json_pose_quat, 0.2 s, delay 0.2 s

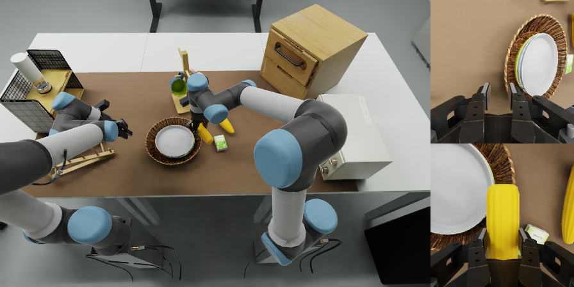R 438 21 125, -1 0 -100, 57 -82 0, 39. L 414 357 127, 4 -55 -83, 6 -83 55, 26. Camera -193 -9 1022, 52 -3 -85, -4 -100 1
{"right": {"position": [0.438, 0.021, 0.125], "rotation": [0.000, 0.955, 0.297, -0.003], "gripper": 0.039}, "left": {"position": [0.414, 0.357, 0.127], "rotation": [0.289, 0.957, 0.034, 0.010], "gripper": 0.026}}

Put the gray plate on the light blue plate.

{"right": {"position": [0.416, 0.172, 0.112], "rotation": [0.001, 0.955, 0.297, -0.002], "gripper": 0.000}, "left": {"rotation": [0.288, 0.957, 0.034, 0.009]}}
